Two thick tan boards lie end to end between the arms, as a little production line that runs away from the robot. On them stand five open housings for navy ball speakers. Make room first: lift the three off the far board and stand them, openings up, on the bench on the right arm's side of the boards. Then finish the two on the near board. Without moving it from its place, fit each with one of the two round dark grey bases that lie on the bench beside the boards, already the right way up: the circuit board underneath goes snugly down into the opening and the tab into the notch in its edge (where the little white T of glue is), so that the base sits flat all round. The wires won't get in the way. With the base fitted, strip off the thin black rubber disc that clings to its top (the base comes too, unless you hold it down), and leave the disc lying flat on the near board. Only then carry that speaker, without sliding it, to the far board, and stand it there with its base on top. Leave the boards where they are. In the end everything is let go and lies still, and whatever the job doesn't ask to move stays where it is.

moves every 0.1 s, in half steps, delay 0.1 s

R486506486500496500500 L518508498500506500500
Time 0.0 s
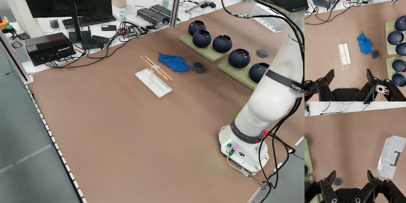C550 R729592642501600498582500557089e797530546 L535577472503600500586497551088e600526374

R474512471500490502500 L538516497500514500500
R447524440500480504500 L578532495502526502500
R430530420503474506500 L602544492502536502500
R421536409503472506500 L615552488502538502500
R423536410503472506500 L611552489502538502500
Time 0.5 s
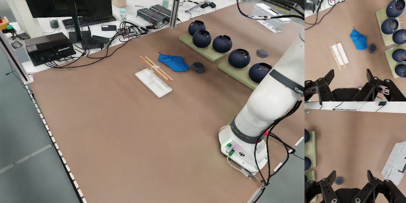C550 R716597628498600499571502570089e797528541 L553584471503600499595497530088e609523367

R426536416503472506500 L611552489502538502500
R423536414503472506500 L614552490502538502500
R423536410503472506500 L612550491502540502500
R423534412503470506500 L610550491502540500500
R421534413503470506500 L610550491502538500500
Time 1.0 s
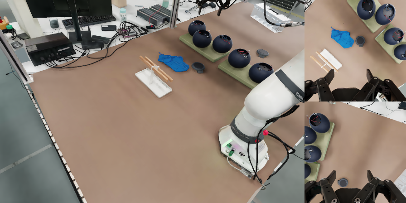C550 R694607604494600500549503587089e796527535 L584597469502600499600498492088e621521356

R421536415503472506500 L612550491502538500500
R420538417503472506500 L612550491502538502500
R421536415505472505500 L612550491502540502500
R422534417505472505500 L612550491502540500500
R424532418505472505500 L612550491502538500500
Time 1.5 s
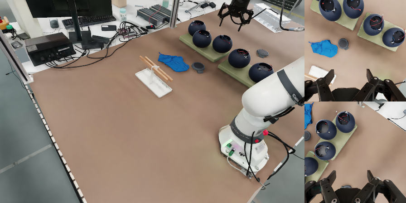C550 R673616580488599500523502597089e790529533 L615611466501600499589499455088e627522349

R443524444504480503500 L608548493502538500500
R463516464502488502500 L608548493502538502500
R486504488 L578536497500526500500
R496500497 L550526498500516500500
L514508502500508500500
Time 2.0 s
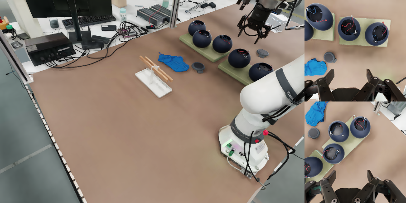C550 R662621569486599500509501600089e784531532 L641622464500600499571500430088e629522349

L506502501
hold
hold
hold
R492512487500510498460
R485522474498522496460
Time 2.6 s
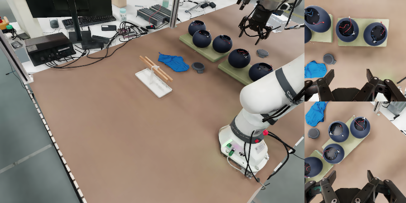C550 R662621569486599500511501599088e783532532 L642623464500600500569500428088e628522349

R467548443497540494460
R457566427495556493460
R454578417495562491466
R453574423497562490475
R457572431499562490486
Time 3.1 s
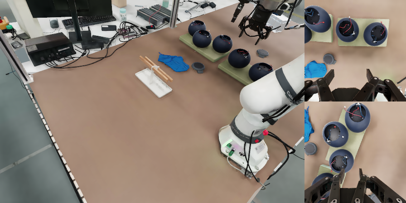C550 R654636551493600500555504584041e773538530 L642623464500600500569500428088e628522349

R459576428499562490495
R470562449499544494500
R478540470500528496500
R491510493500514498500
hold
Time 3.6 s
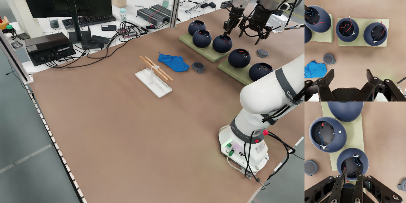C550 R646652537499600500584501554031e761548527 L642623464500600500569500428088e628522349

hold
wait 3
R500506500
R500512500
R500524500
R498532500
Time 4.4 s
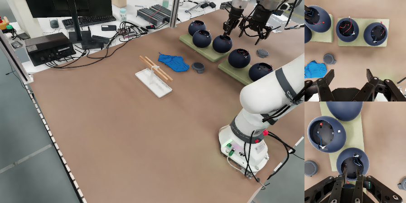C550 R646653537500600500584500554031e760549527 L642623464500600500569500428088e628522349

R498534500
R498530500
R498526500
R498524502
R498518502
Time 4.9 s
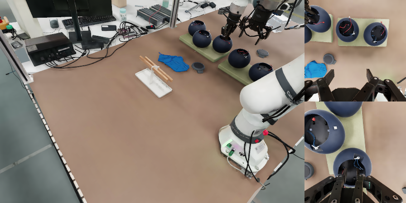C550 R646661537500600500584500554031e758552527 L642623464500600500569500428088e628522349

R498512500
R500504500
hold
R500500502502500502538
R500500500502500500538
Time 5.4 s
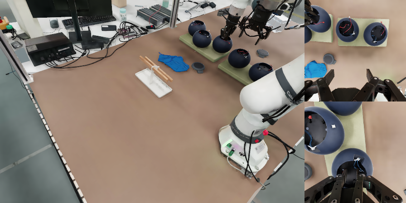C550 R646664537500600500584500554033e757553527 L642623464500600500569500428088e628522349

R500500500500500500536
R500498500500500500526
R498494500500500500518
R498486500500500500518
R498472500500500500518
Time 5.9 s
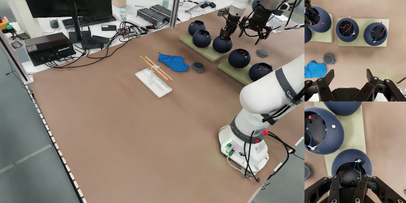C550 R646663537500600500584500554051e758552527 L642623464500600500569500428088e628522349

R502462500500500500518
R502466498500500500518
R502478498500500500518
R500494498500500500518
R500498500500500500518
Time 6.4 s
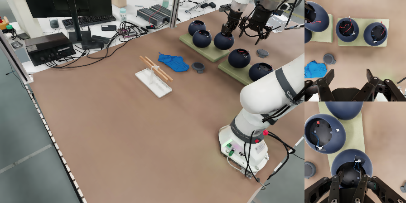C550 R646657537500600500584500554051e760550527 L642623464500600500569500428088e628522349

R500498500500500500518
R500498500500500500518
R515496510498500500518
R529496523498500500518
R560494547498500502518
R580494561498500504518
R592496566497500504518
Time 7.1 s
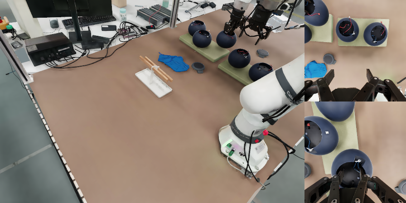C550 R654656544499600500584501554051e765545528 L642623464500600500569500428088e628522349

R590498564497500504518
R586506562497500504518
R586510564497500506518
R580524561497500506518
R575536556498500504518
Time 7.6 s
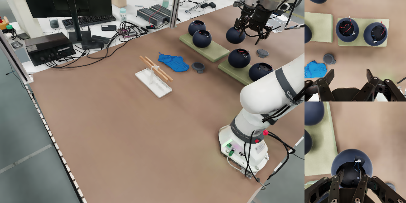C550 R678658563496600497585505553051e779534532 L642623464500600500569500428088e628522349

R557550542498498502518
R544554535498498504518
R522540517498500504518
R509528507498500502518
R498510496498500500518
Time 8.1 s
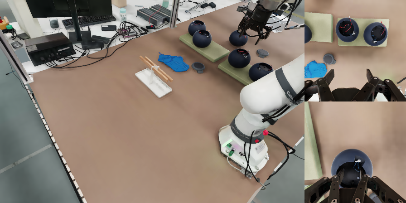C550 R690670572493600496584508553051e782533535 L642623464500600500569500428088e628522349

R496504498500500500518
R498502500500500500518
R498500500500500500518
R498500502500500500496
hold
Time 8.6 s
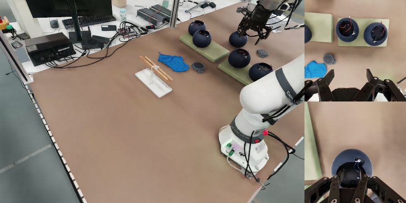C550 R690671572493600496584508553051e781534536 L642623464500600500569500428088e628522349

hold
hold
hold
hold
hold
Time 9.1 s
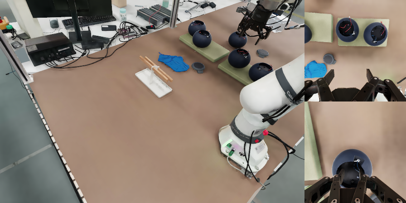C550 R690671572493600496584508553047e781534536 L642623464500600500569500428088e628522349

hold
R502492500500500500485
R502480500500500500485
R496452498500498502487
R492434497
R466424486506494503500
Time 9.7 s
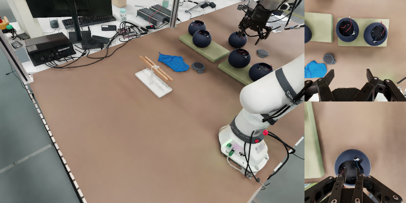C550 R689665572492600496584508554032e783532534 L642623464500600500569500428088e628522349

R443424479509492505500
R420438467511490507500
R414450470511490507500
R401468467511490507500
R395478462511490505500
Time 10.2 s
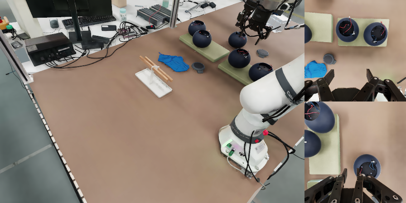C550 R672648566486599504578509562032e783532531 L642623464500600500569500428088e628522349

R391486465511490505500
R389488465511490505500
R389496465511490507500
R389500465513490507500
R390508469513490505500
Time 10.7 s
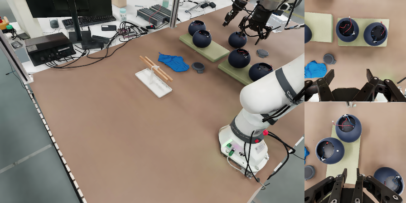C550 R643645556480597512570506571032e768542529 L642623464500600500569500428088e628522349

R390512471513490505500
R394524476513492505500
R401532478513492505500
R426526485508494503500
R449514492506496503500
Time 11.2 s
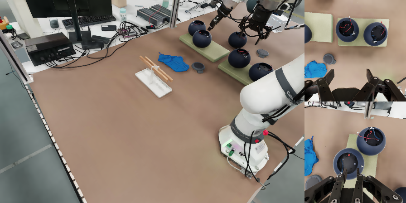C550 R617652548474595520563501577032e752561526 L642623464500600500569500428088e628522349

R480498500
R494496497
hold
hold
hold
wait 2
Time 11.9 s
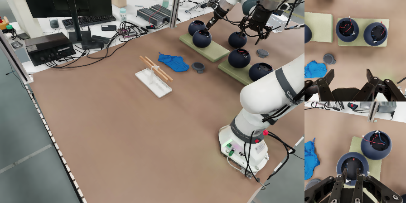C550 R612653548473594521562500578032e748568525 L642623464500600500569500428088e628522349

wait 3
R498506500
R498510502
R493522505
R489530507
R487534508
R489530507
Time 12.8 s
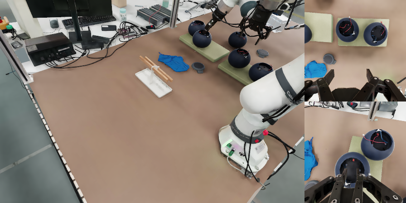C550 R611657549473594522563500578032e747571525 L642623464500600500569500428088e628522349

R491524507
R491522505
R493518505
R492512503
R496504502
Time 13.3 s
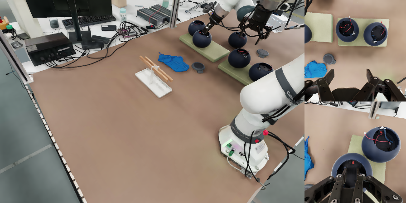C550 R610663550473594522563500578032e745576526 L642623464500600500569500428088e628522349

hold
R500502500498500500538
R500502500498500500538
R500502500500500500535
R500502498500500500526
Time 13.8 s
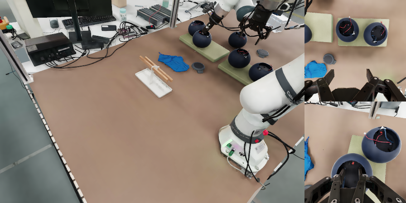C550 R609663550473594522563500578047e744577526 L642623464500600500569500428088e628522349

R498496498500500500520
R498488498500500500520
R500474498500500500520
R500460500500500500520
R502464500500500498520
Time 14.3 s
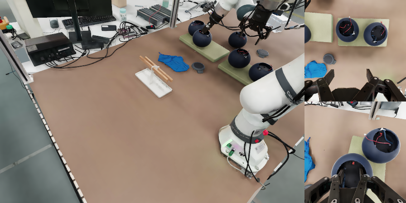C550 R609661550473594522563500578050e745576526 L642623464500600500569500428088e628522349

R500478500500500498520
R498492500500500500520
R498496500500500502520
R500496500500500502520
R500496502500500500520
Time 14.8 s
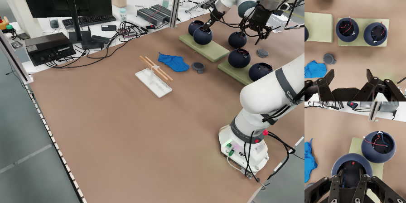C550 R609657550473594521562500578050e745575526 L642623464500600500569500428088e628522349

R500494502500500500520
R498494502500500500520
R500498500500500500520
R500498500500500500520
R500498500500500500520
R519498504498500500520
R535498508498500500520
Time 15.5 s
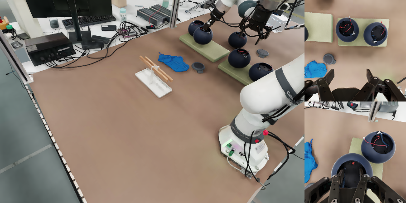C550 R610657550473594521563500578050e746573526 L642623464500600500569500428088e628522349

R571496520498500502520
R594496527498500502520
R604498546498500502520
R595498557498500504520
R583504571498498504520
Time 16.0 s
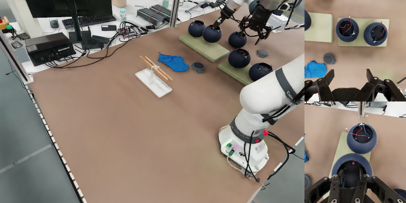C550 R629655559473594520563502578050e758553530 L642623464500600500569500428088e628522349

R579506573496498502520
R572504578496500502520
R566504581496500502520
R562512581498498502520
R559516586496498502520
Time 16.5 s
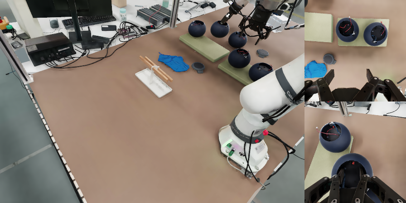C550 R649657581471594518563504578050e769544538 L642623464500600500569500428088e628522349

R552526582497500504520
R547534577497500504520
R536544562498498502520
R526548553498498502520
R511536529498500502520
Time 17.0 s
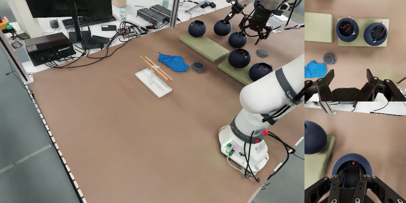C550 R663666602469594516562507578050e772545547 L642623464500600500569500428088e628522349

R503524512498500502520
R496510498500500502520
R496506498500500502520
R500506500500500500520
R500502500500500500520
